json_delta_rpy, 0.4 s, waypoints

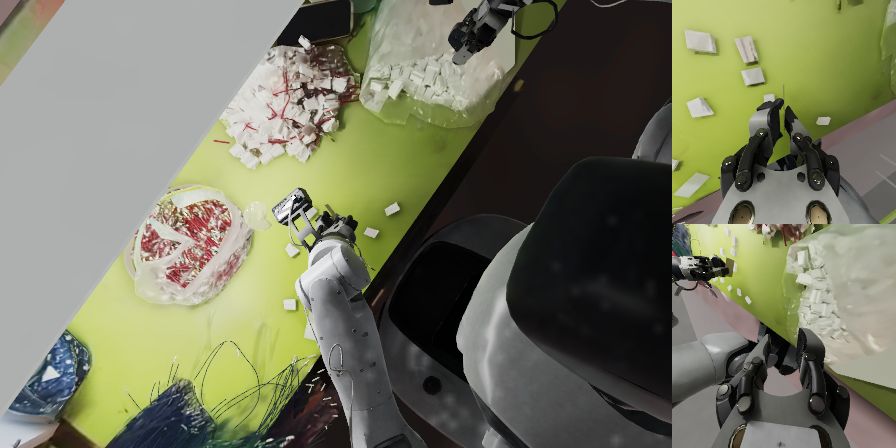R 318 -341 150, 15 63 -76, 28 -77 -58, 35. L 343 23 44, 23 -39 -89, -32 -90 31, 1. Camera 296 98 1210, 4 -6 -100, -84 -54 0

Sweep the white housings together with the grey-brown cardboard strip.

{"right": {"position": {"x": 0.0, "y": 0.0, "z": -0.1}, "rotation": {"roll": 0.1, "pitch": 0.0, "yaw": -0.1}, "grip": 0.30}, "left": {"position": {"x": -49.7, "y": -40.3, "z": 0.9}, "rotation": {"roll": 1.2, "pitch": -0.2, "yaw": -6.3}, "grip": 0.00}}
